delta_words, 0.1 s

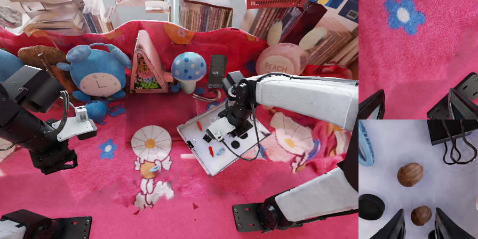R 206 524 257, 4 100 0, -56 2 83, 34. L -282 413 128, 0 100 -2, 63 -1 -78, 69. Camera 547, 3 86 50, 100 -4 0

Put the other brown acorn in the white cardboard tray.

R left 1 up 4 tipleft 2 open 1 L right 0 tipaway 0 open 1
